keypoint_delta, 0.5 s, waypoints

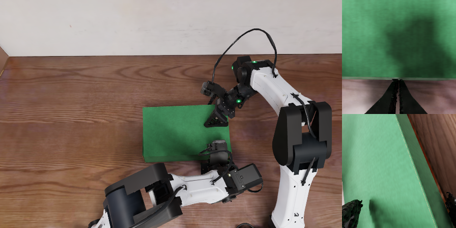R 124 716 404, -64 76 -13, 22 34 91, 93. L 133 777 261, -3 72 69, 100 -1 5, 0. Camera 818, -1 87 50, 100 1 0

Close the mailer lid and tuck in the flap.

R498505488506499495498500487 L500500500500500501500500500
